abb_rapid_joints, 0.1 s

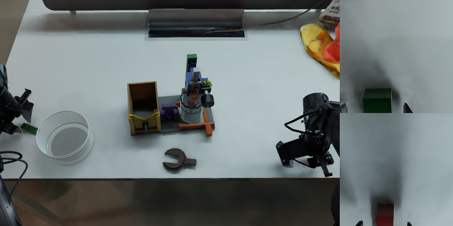R joints -8 112 81 -57 18 -104, 361 -402 28, -4 -33 -94, 99 12 -8, 30. L joints 23 134 114 -69 0 -49, 419 484 20, -1 0 -100, 95 -30 -1, 38. Camera -4 -5 852, 51 4 -86, 6 -100 0
T_ROB_R: MoveAbsJ [-8.0,112.2,81.4,-57.1,18.3,-103.8], vmax, fine, tool0;
T_ROB_R: g_MoveTo 30.3;
T_ROB_L: MoveAbsJ [23.2,133.7,114.4,-69.4,0.1,-49.0], vmax, fine, tool0;
T_ROB_L: g_MoveTo 38.2;

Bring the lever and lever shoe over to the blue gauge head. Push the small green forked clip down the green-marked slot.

T_ROB_R: MoveAbsJ [-8.4,112.8,80.4,-55.3,18.2,-104.5], vmax, fine, tool0;
T_ROB_R: g_MoveTo 30.1;
T_ROB_L: MoveAbsJ [23.2,133.8,113.7,-67.8,0.2,-49.0], vmax, fine, tool0;
T_ROB_L: g_MoveTo 37.1;
